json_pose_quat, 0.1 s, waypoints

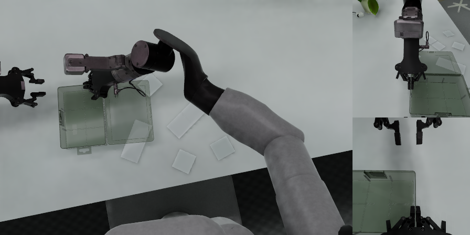R 455 137 42, 8 70 -71, 99 -12 0, 1. L 455 245 108, -4 -76 -65, -100 5 0, 25. Camera 144 -29 1109, 17 -4 -99, -21 -98 0
{"right": {"position": [0.455, 0.137, 0.042], "rotation": [0.255, -0.691, -0.613, -0.286], "gripper": 0.001}, "left": {"position": [0.455, 0.245, 0.108], "rotation": [0.306, 0.626, -0.657, 0.289], "gripper": 0.025}}

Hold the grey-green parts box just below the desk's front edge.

{"right": {"position": [0.454, 0.136, 0.041], "rotation": [0.256, -0.691, -0.612, -0.288], "gripper": 0.000}, "left": {"position": [0.456, 0.245, 0.108], "rotation": [0.307, 0.622, -0.662, 0.285], "gripper": 0.026}}
